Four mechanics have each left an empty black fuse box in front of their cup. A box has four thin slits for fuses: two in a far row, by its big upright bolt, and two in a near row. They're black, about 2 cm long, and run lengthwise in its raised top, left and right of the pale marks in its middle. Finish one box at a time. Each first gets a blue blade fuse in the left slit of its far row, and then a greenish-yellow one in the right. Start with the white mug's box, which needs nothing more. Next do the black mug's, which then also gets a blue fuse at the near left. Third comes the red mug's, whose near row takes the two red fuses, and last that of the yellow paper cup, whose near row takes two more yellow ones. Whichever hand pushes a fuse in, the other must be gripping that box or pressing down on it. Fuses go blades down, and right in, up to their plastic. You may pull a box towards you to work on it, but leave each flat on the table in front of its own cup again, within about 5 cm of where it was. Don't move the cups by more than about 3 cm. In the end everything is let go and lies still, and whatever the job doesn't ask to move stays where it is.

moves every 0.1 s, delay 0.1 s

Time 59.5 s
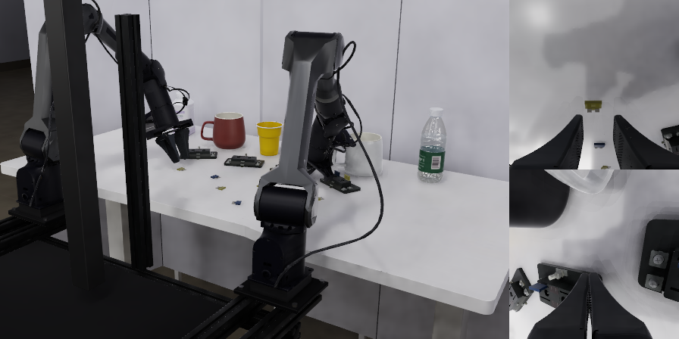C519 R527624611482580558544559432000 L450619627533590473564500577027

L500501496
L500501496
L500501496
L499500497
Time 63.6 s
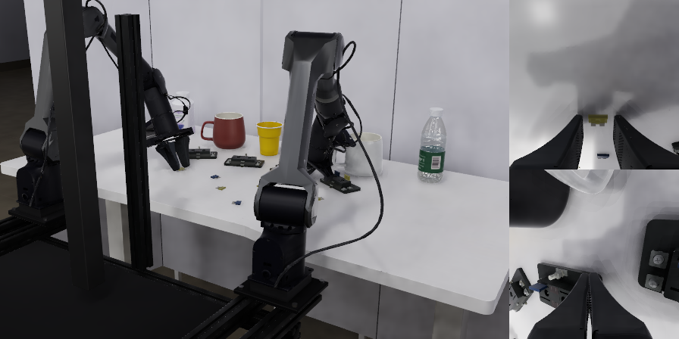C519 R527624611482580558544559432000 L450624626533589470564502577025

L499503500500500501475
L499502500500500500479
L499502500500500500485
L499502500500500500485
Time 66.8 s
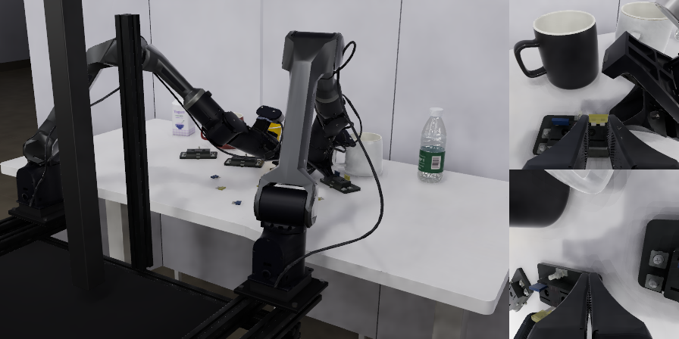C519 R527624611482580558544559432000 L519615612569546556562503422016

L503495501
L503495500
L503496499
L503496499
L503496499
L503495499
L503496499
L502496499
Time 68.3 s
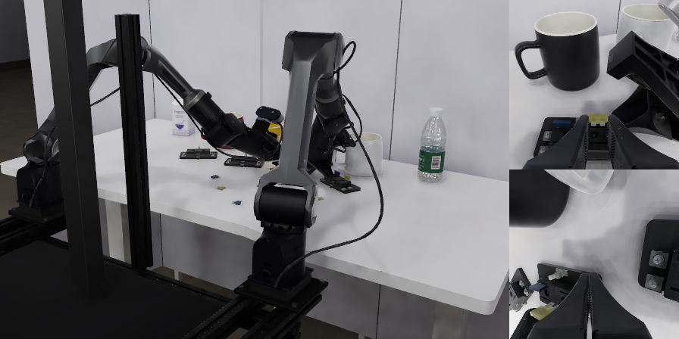C519 R527624611482580558544559432000 L519614613569546556562502422016

L502507501
L502505501
L502501501
L502498500
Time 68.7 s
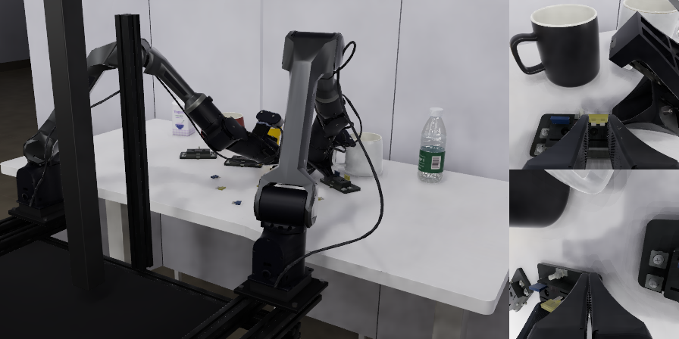C519 R527624611482580558544559432000 L519617613569546555562502421016

L502497500
L502497500
L502497500
L502497500
L502496500
L501497500
L501497500
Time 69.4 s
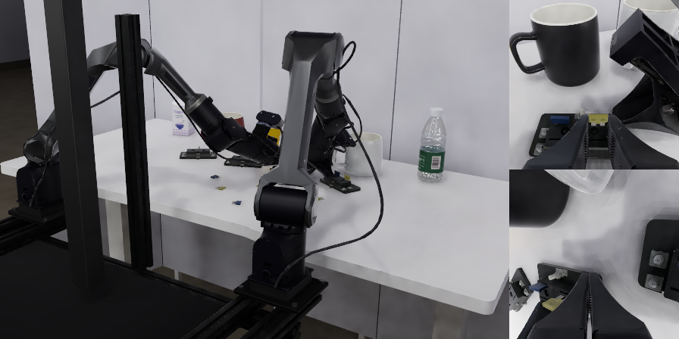C519 R527624611482580558544559432000 L519617613569546555562502421016

L501497500
L501497500
L501497500
L501497500
R499510495498499500500 L501499501501501500490
R497520491495499501500 L501501501
R496522489494499501500 L502502501501501499490
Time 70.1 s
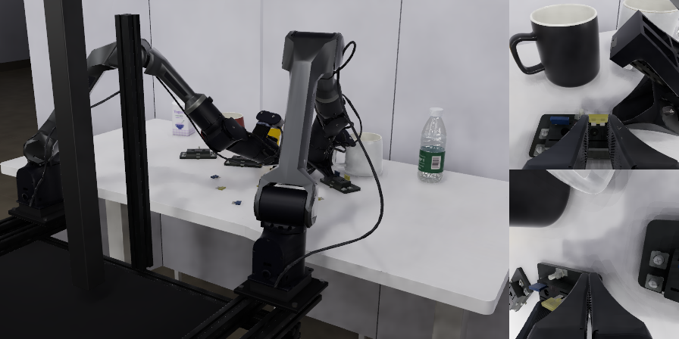C519 R527624611482580558545559433000 L519617613570545555561502421016

R496525488493500502500 L502503500
R496527487493500502500 L501504501
R495529485492499502500 L501503501
R495529486492499502500 L500504501
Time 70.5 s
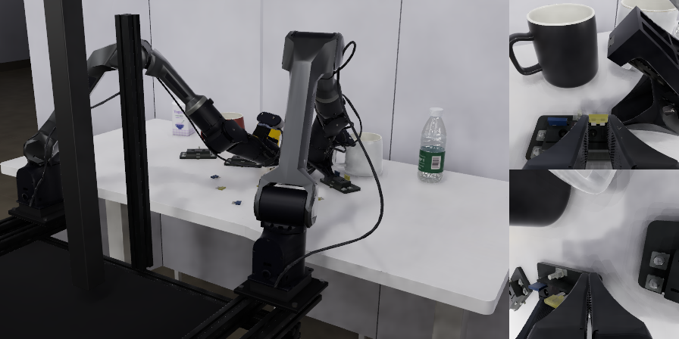C519 R527624611482580558546559433000 L520618613571545555561502421016

R495528486492499502500 L500505501
R496528486492500502500 L500504500
R496528486492500502500
R498512494497501501500
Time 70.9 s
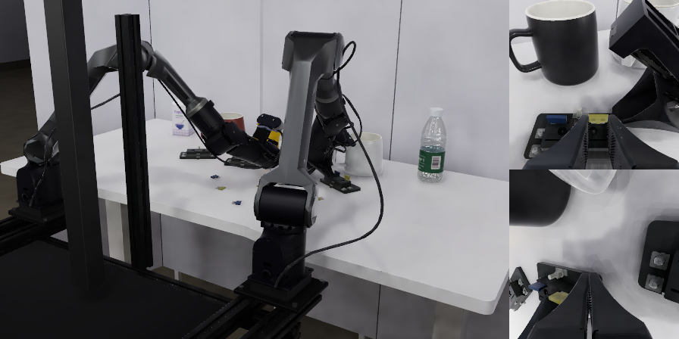C519 R527624611482580558546559433000 L520619614570545555561502421016

R501496502501502501500
R501498501
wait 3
R498510495497500502500 L500499501501499500514
R497520490495500502500 L500499501501500500508
R496522489494500502500 L500498500500500500505
R496525488493500502500 L499498500
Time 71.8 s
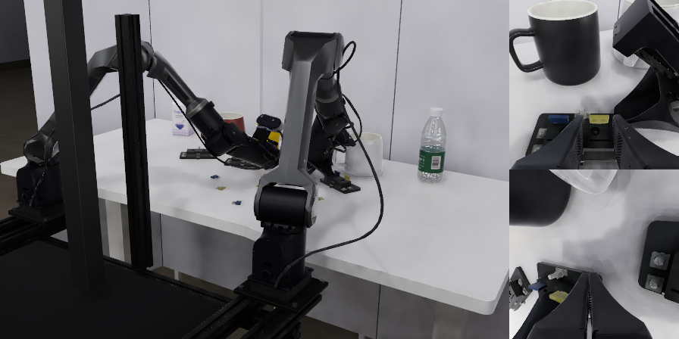C519 R527624611482580558546559433000 L520619614570544556561502421025

R496519491495500502500 L496490497
R497513494496501502500 L493482495
R499505497498501501500 L490474493
R500498501501502501500 L490469490
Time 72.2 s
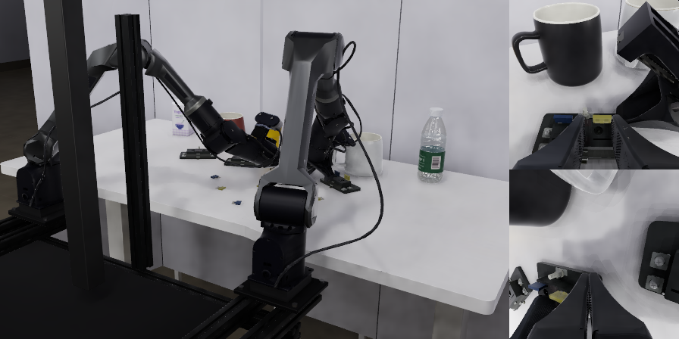C519 R527624611482580558546559433000 L518616614569545557562503422024

L487474490497501499500
L483480491494501498500
L475487493478499493500
L470491494463497489500
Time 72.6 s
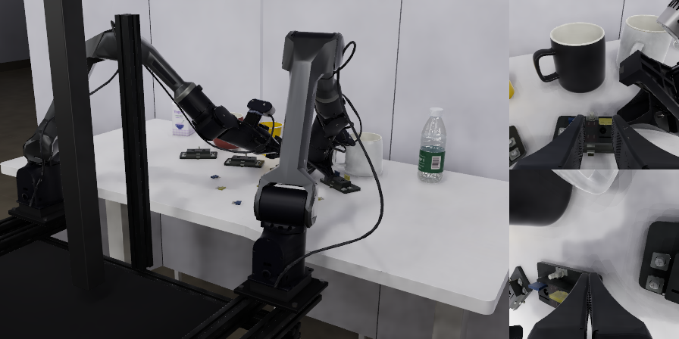C519 R527624611482579558546559434000 L511609612571548552563490423024

L469494495452493488500
L470497496449490489500
L472499494448487493500
L472502493447485496500
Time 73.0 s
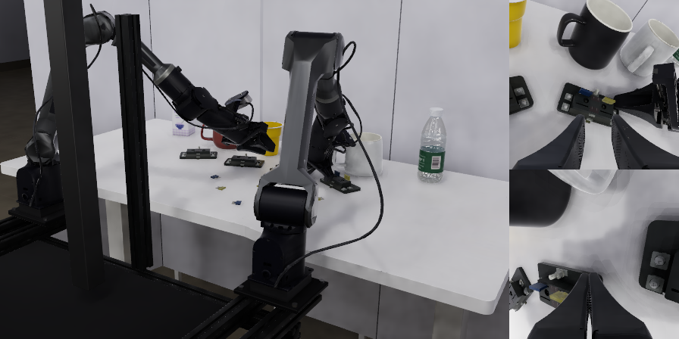C519 R527624611482579558545559433000 L502608612572561533568450445024

L473503493448484499500
L473503492448482501500
L473504492449479504500
L472504492450479508500
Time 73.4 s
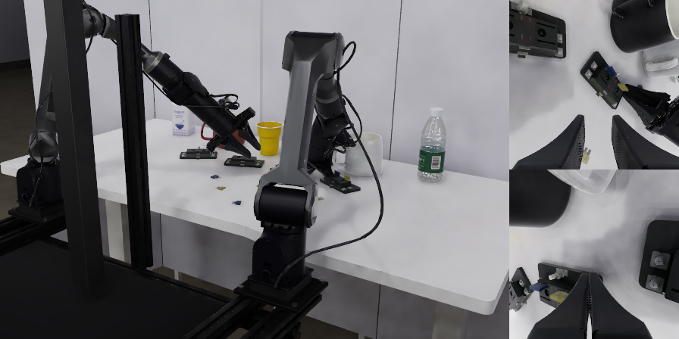C519 R527624611482579558545559433000 L493610612566574509575434497024

L472504493454478512500
L474502494457478515500
L473503494461476521504
L470506494464475526500
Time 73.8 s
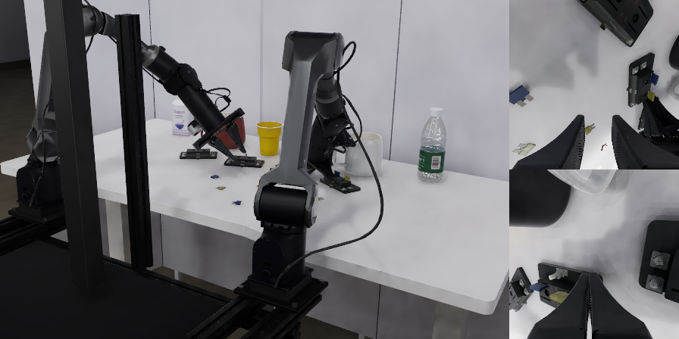C519 R527624611482579558545559433000 L485612612554583487577457546025

L469511495471478527500
L468512495476480526500
L474510495484487518500
L479508496490492512500
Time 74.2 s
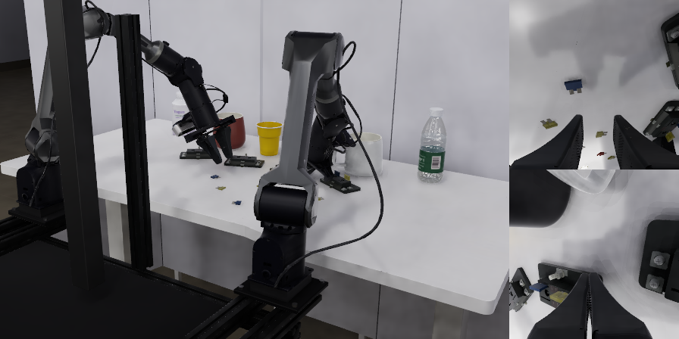C519 R527624611482579559544559433000 L475615612535590475570493572027

L488509496494497506500
L493511496495499502500
L494512495495500501500
L496511496495501500500
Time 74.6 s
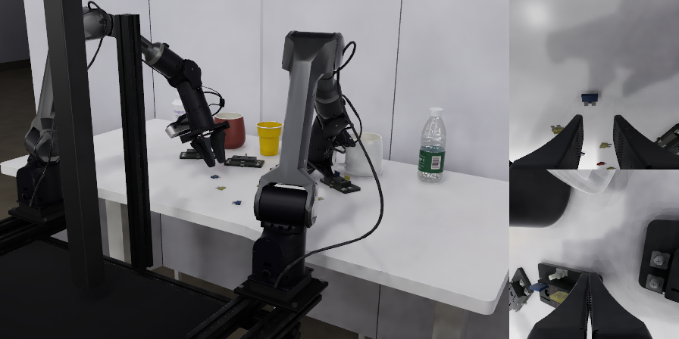C519 R527624611482579559544559433000 L472618612531591472567499574027

L499507496496501499500
L500503496
L500501496
L499501496
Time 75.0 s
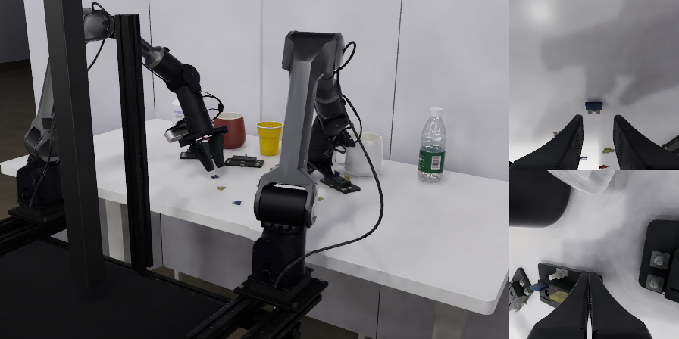C519 R527624611482579559544559433000 L472620612532590470568500574027

L499501496
L499501496
L499500496
L499500496
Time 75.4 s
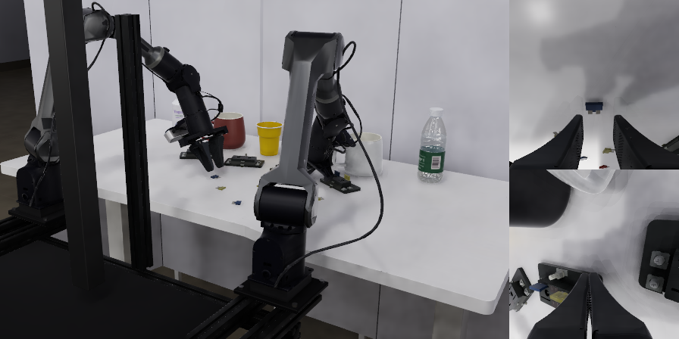C519 R527624611482579559544559433000 L472620612532590470568500574027

L500500497
L500500497
L500500497
L500500497
L500500497
L500500497
L500500498
hold
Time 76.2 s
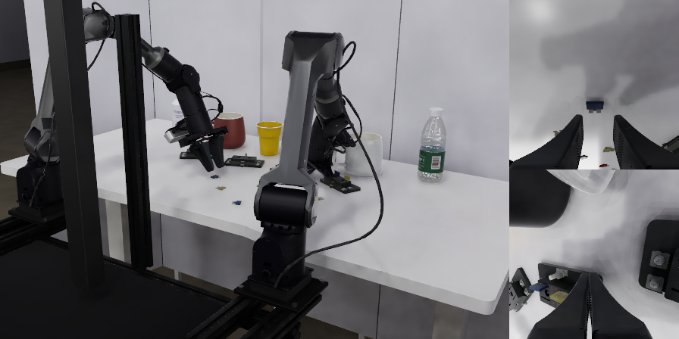C519 R527624611482579559544559433000 L472620612532590470568500574027

hold
L499505498499500501500
L498509497498500502500
L498511498
L499511499
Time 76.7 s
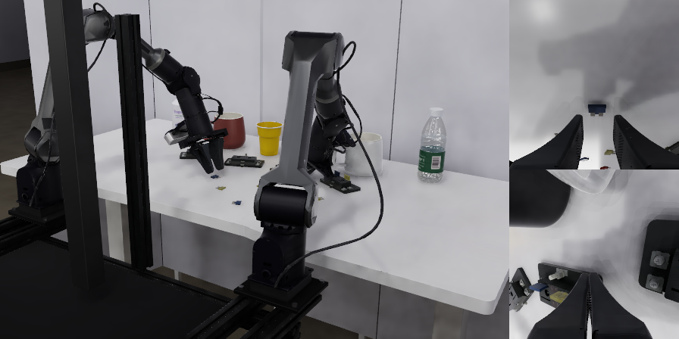C519 R527624611482579559544559433000 L472622611531590468568503573027

L499510499
L498509499500501501500
L499504500
L501501501500500500500
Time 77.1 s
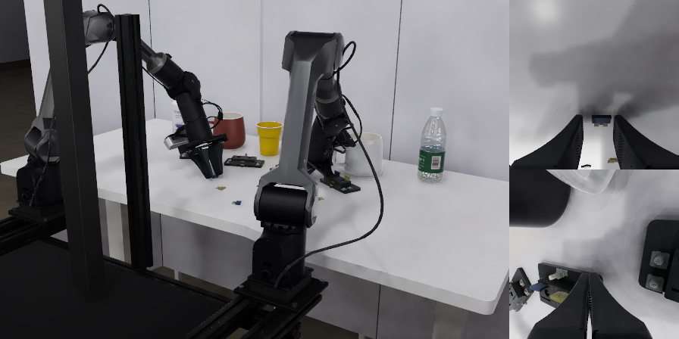C519 R527624611482579559544559433000 L471624610530590467568503573027

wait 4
L499502500500500500493
L498502500500500501493
L498502499500500501475
L498501499500500501479
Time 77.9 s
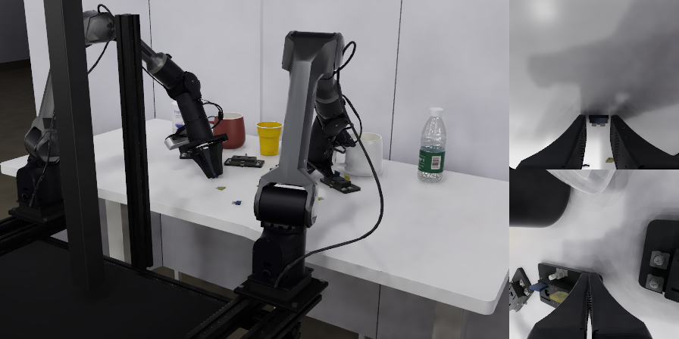C519 R527624611482579559544559433000 L472624611531589468568503573016

L498501500500501501485
L498501500500501500485
L499491499500500500485
L499482500
L504476500502502497490
L509471501505504493490
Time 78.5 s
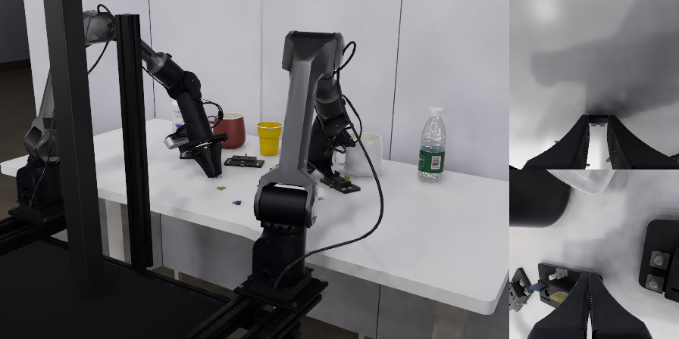C519 R527624611482579559544559433000 L472622611531589468568503573016

L519467503515511482490
L527464504524518473490
L531467504532524470490
L530472503537525471490
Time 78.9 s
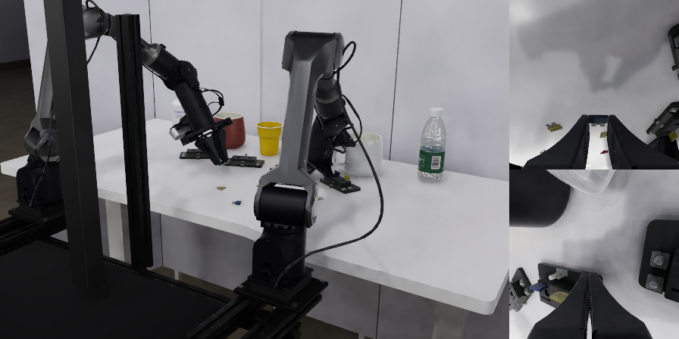C519 R527624611482579559544559433000 L479614613547586479576473560016

L527478502541525476490
L526481502544524480490
L525483503547524486490
L524483503549523490490
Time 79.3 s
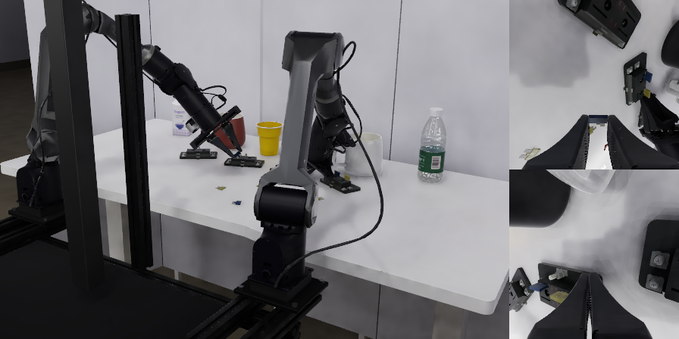C519 R527624611482579559544559433000 L487610613563578501577438517016

L524484504550522495490
L524486504551521497490
L525489504551520501490
L525493503552520504490
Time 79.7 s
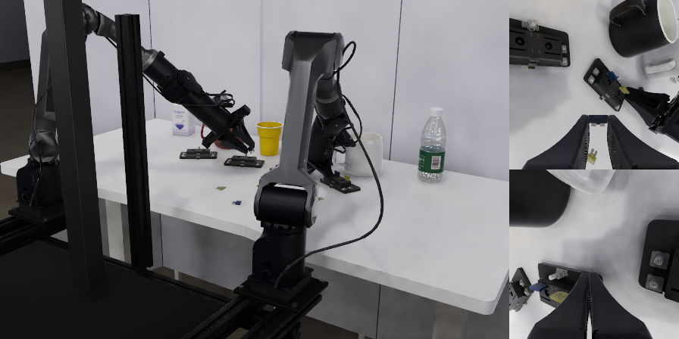C519 R527624611482579559544559433000 L495607614569568525571441463016

L526496504553517508490
L529494506552514509490
L529495506545510510490
L528496505537507510490
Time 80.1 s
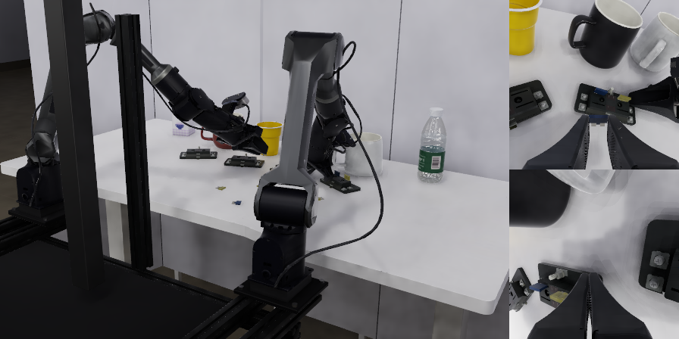C519 R527624611482579559544559433000 L503610616569556547565481427016

L523497504524503506490
L519498502514501503490
L513499503507501499490
L508501503504502497490
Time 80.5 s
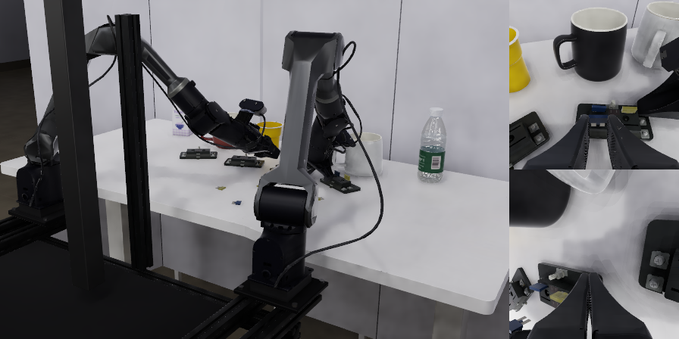C519 R527624611482579559544559433000 L509613618566550556564501423016

L506501502503502496490
L505500502503502496490
L502498502502501497490
L501496502502501497490
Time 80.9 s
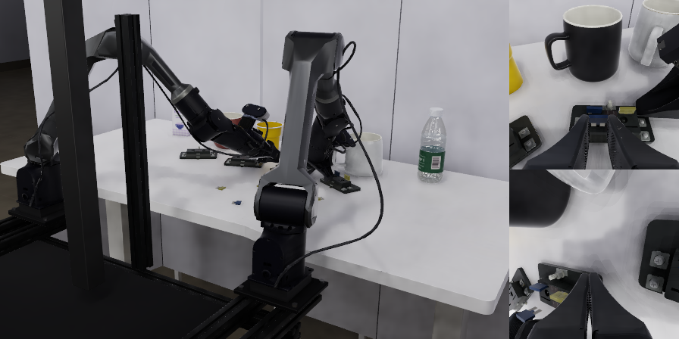C519 R527624611482579559544559433000 L510615617569548555562502421016

L501494501
L501494501
L501494501
L500494501
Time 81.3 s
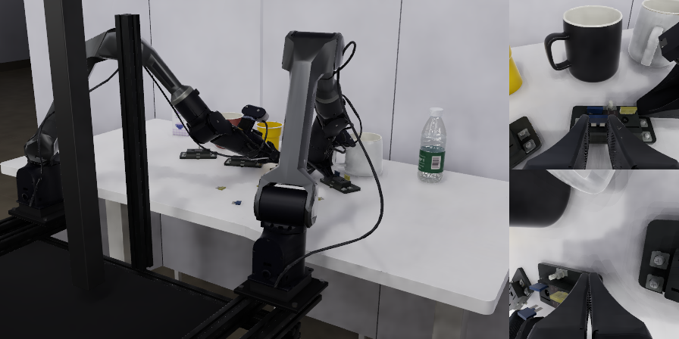C519 R527624611482579559544559433000 L511615618569547555561502421016

L500494501
L500494501
L501494501
L501494500
L501494500
L501493500
L501494500
L501498502
L501502503
L501502503
L501500502
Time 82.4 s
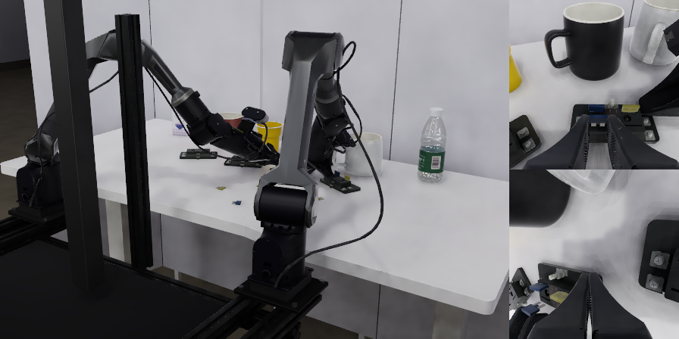C519 R527624611482579559544559433000 L510617618569547555562502421016

L501496501
L501494501
L501494501
L501494501
L501494501
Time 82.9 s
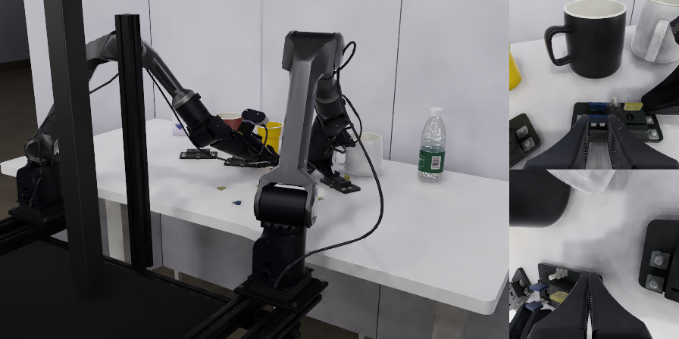C519 R527624611482579559544559433000 L510617619569547555562502421016

L500495500
L500496500
L500496500
L500496500
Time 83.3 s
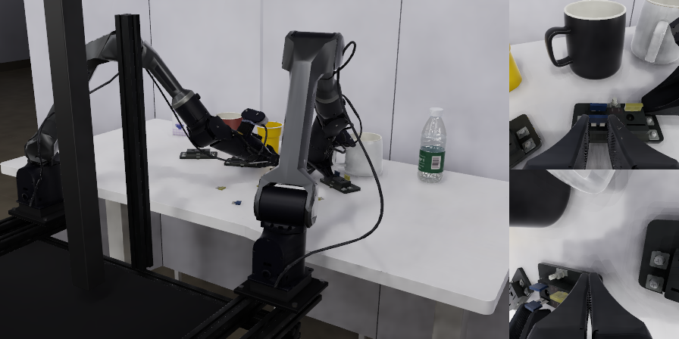C519 R527624611482579559544559433000 L510617619570546555561502421016

L500496500
L501496500
L501496500
L501496500
L501496500
L501496500
R499510495497499501500 L501498500
R497519490494499501500 L502500500501500499490
R497525488493499501500 L502500500502500498490
R497530486492499501500 L502501500
R497528487492498501500 L502502499
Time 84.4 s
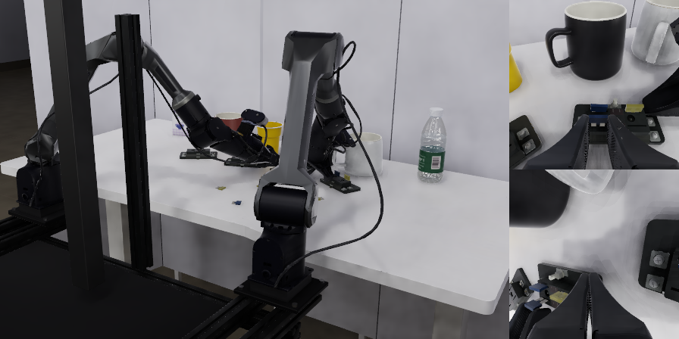C519 R527624611483579558544559433000 L511617619570544556562502421016

R497527487492498501500 L501503499
R498527488493498501500 L501503499
R497527488493498501500 L501503499
R497527488493498501500 L501502499
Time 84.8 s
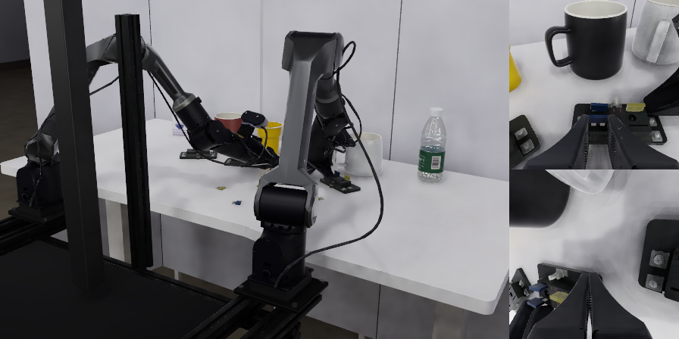C519 R527624611483579558544559433000 L511619619570544556562502421016

R497527488493498501500
R500511495497499500500
R502494503502500499500
R502496503
R502499501
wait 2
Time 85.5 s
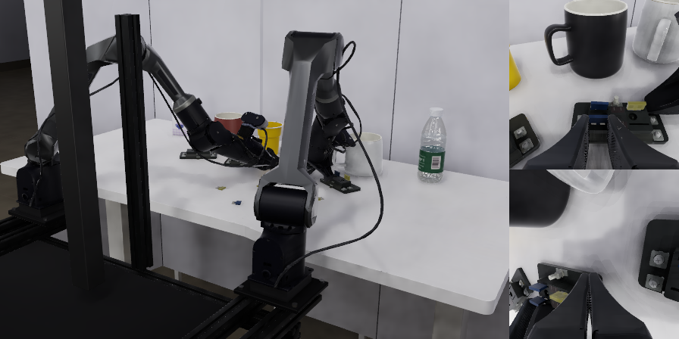C519 R527624611483579558544559433000 L511619619570544556562502421016

R499511495497499501500 L500499500500500500514
R498522490494499501500 L500499500500500500508
R498520491494499501500 L500499500500500500505
R498518492495499501500 L500498500
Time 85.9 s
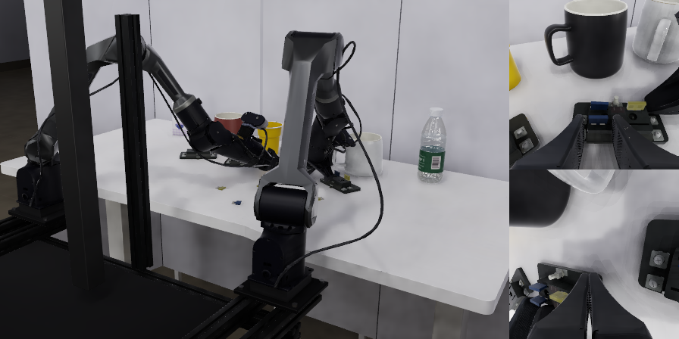C519 R527624611483579558545559433000 L511619619570544556562502421025

R500508497498500500500 L498490499
R501499501500500500500 L497482498
R502492502 L495473497
R502486501501500500500 L494469495
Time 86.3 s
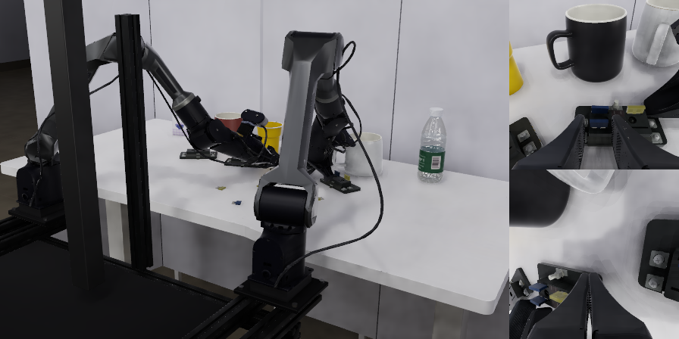C519 R527624611483580558545559432000 L510615620570543557562503422024

R501477501 L488475498498500500500
R500467503 L483482503498499501500
R495465499502500501500 L464483517488492496500
R492464497503500501500 L448480531478486491500
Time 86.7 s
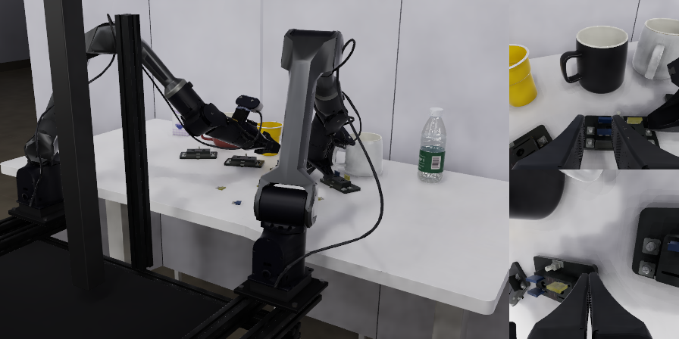C519 R526622608481582554544556430000 L505608620569544557563500423024

R478465483499506508500 L442481538465479484500
R462467468493511516500 L446484535458476480500
R454472459486517522514 L455490527454475478500
R453476459482520523507 L460494522453475477500
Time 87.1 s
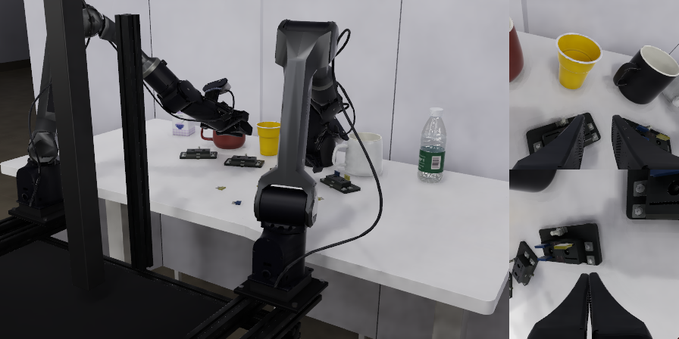C519 R516616597475584548529554421003 L487601634563554555577459451024

R456481460478523521509 L464497518453474478495
R458485461476524518505 L466499516453473478495
R457489459473523514514 L469500514454473480493
R455493457471522511510 L471500513453471479495
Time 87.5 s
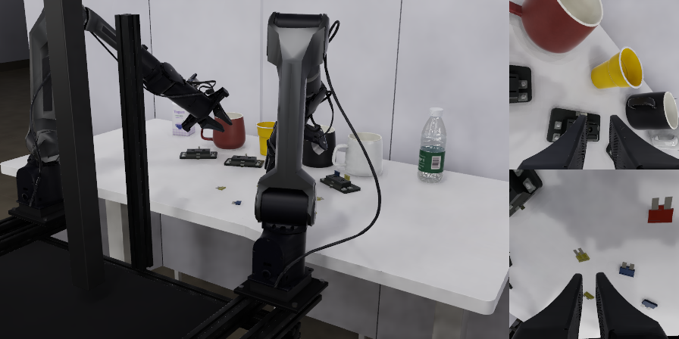C519 R500614582466590529497529404017 L475601643561565545571430506018

R460495461476516506510 L473500512453471480493
R465497466481510503506 L476499512453470481495
R476495479490504501500 L478498511454470482495
R483494489496500501500 L478499511455471483500
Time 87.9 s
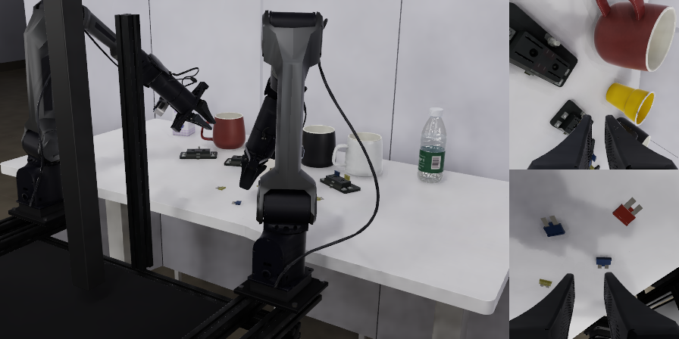C519 R488617568464593507484501401026 L465602649561573531543437565010

R491495499 L479501510454471485500
R495498504503500502500 L481504510452471486500
R497499507503501503500 L482507509450470488492
R498499510504501503500 L482509508450471490492
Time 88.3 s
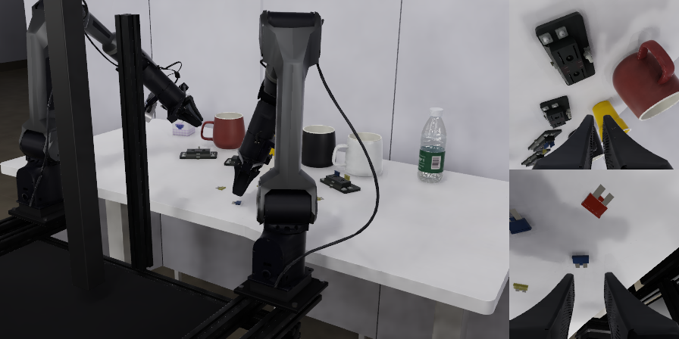C519 R486618564464593503486497401026 L458603655564575517505475597000

R499497512504501502500 L482511507449472492500
R499495512504501502500 L482513507449473493500
R500493512504502501500 L486515504455478495500
R500493512504502501500 L489515502461482497500
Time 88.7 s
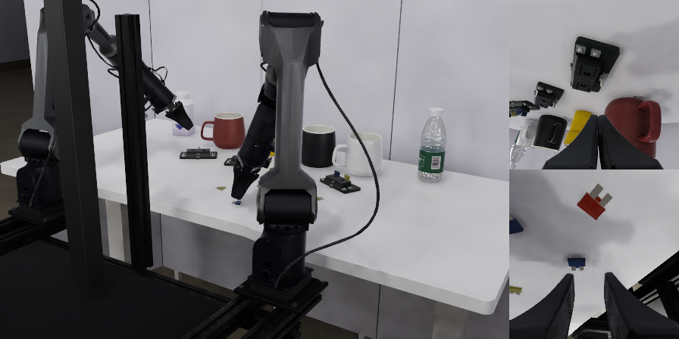C519 R486619564463593502487498401026 L451608659567574498472528592000

R500493511504502501500 L494514499472490498500
R500492511504502501500 L498513497481495499500
R500492511504502501500 L500512496490498497500
R499492512504502501500 L502511496495499495500
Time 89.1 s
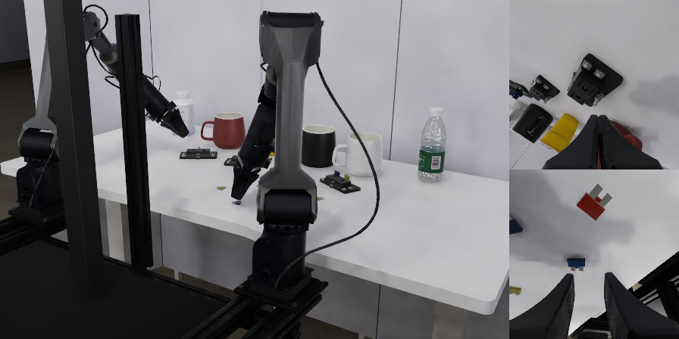C519 R486620564463593502487497401026 L449614660568573488463548580000

R500492512504502501500 L502509497498499494500
R500492512504502501500 L502508497498499494500
R500492512504502501500 L502505497499499496500
R500492512504502501500 L502502497498500497500
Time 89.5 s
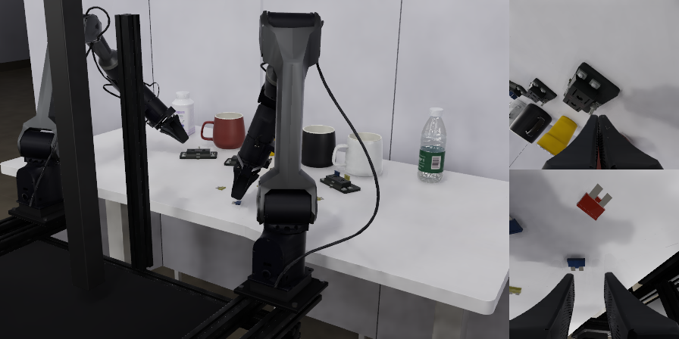C519 R486620564463593502487497401026 L449617660571570488464550579000

R500492512504502501500 L502500497
R499493511504502501500 L502499497
R499494509503501501500 L502498497
R499495506 L502498497
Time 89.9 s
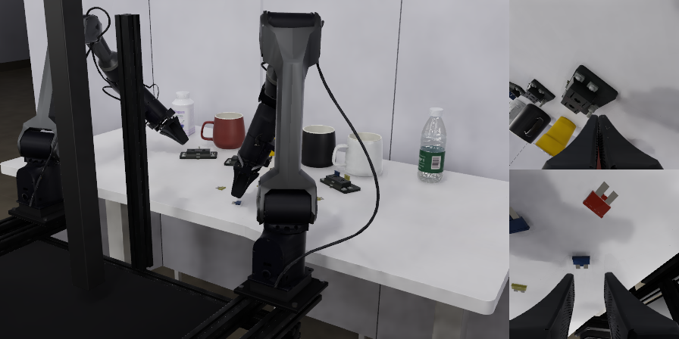C519 R486619565462592505486499401026 L449618660571570488464550579000

R500496505 L502498497
R500496504 L502498497
R500496504 L502499497
R500497504 L502499497
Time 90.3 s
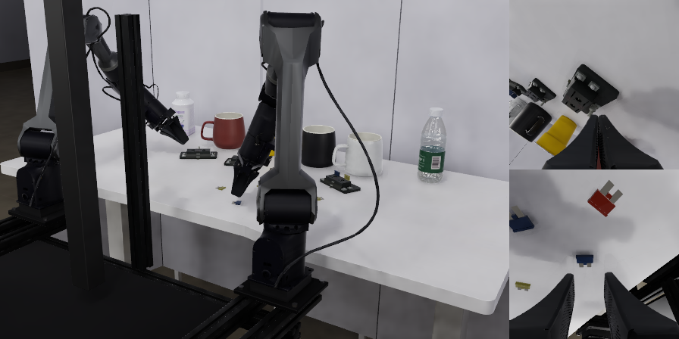C519 R486619566462592505486500401026 L449617660571569488464551578000

R500497504 L501499497
R500497504 L501499497
R500497504 L501499497
R500497504 L501499497
R500497503 L501499497
R499498502 L501499498
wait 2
